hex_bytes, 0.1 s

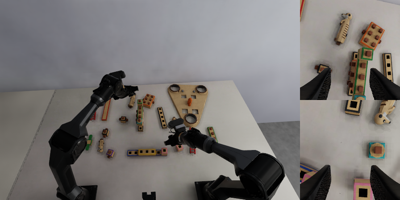R 114 792 355, -21 90 39, 93 7 36, 50. L -147 632 534, 8 87 49, 98 -16 13, 50. Camera 887, -2 79 62, 100 3 0

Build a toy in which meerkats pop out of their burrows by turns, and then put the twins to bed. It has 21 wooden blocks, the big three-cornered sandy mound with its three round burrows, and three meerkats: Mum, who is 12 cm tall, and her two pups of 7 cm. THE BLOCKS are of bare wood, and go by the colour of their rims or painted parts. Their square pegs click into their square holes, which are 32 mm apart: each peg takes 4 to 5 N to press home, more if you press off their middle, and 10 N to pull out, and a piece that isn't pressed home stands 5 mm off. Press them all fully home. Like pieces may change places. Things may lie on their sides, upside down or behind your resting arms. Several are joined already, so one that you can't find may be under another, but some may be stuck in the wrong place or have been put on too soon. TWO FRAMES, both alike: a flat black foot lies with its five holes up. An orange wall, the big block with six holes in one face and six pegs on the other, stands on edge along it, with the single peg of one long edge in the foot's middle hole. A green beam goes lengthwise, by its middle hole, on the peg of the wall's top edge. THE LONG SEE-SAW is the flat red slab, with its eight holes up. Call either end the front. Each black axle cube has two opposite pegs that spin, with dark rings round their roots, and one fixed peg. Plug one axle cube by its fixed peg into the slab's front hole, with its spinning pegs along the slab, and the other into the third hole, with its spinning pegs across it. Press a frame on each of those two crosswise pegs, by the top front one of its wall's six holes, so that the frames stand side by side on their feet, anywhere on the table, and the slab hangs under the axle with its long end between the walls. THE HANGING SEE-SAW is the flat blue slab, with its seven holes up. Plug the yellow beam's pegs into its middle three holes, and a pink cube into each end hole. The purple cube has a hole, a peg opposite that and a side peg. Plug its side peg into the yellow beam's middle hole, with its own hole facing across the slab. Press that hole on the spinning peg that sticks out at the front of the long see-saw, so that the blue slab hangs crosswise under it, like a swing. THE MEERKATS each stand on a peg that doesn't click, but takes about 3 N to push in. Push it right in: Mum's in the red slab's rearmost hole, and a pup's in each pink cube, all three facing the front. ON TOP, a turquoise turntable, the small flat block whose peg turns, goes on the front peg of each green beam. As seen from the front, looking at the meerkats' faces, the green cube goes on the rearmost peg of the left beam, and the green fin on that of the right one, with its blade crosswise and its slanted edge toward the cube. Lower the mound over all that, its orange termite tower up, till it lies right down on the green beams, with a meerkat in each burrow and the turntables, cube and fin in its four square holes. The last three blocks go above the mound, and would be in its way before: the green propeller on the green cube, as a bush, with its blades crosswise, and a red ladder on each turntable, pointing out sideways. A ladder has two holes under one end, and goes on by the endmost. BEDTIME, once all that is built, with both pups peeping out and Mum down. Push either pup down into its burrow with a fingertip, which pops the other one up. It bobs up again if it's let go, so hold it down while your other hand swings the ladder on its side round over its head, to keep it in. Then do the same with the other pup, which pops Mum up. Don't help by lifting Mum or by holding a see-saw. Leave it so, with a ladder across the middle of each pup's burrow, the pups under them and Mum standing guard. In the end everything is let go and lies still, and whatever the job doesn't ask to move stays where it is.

7A081B7BE7DD7A17F88097FF7FD806805802809822
